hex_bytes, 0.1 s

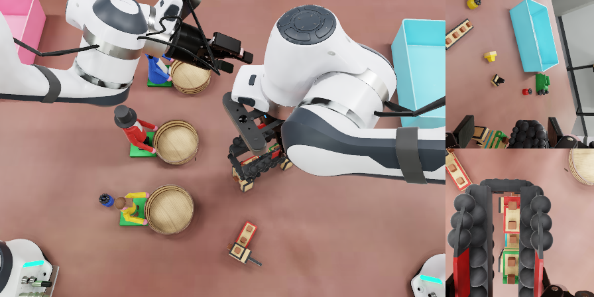R 98 676 284, 0 100 -1, -49 1 87, 73. L 27 630 446, 86 51 -2, 48 -82 -29, 77. Camera 896, -2 93 36, 100 2 0

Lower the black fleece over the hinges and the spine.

802801851800800800A0C8008008008008008001F2
